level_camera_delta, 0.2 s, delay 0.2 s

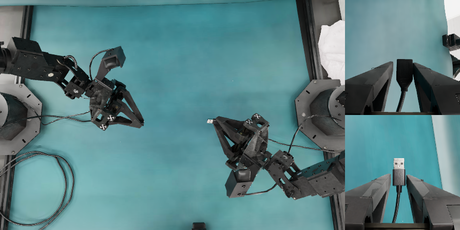R 117 567 89, -66 37 65, 11 -81 58, 13. L -87 571 102, 76 46 -45, 2 -71 -70, 16. Camera 676, 0 98 20, 100 0 0

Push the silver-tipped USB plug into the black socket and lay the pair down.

R462484479537494497487 L537479484468500498484
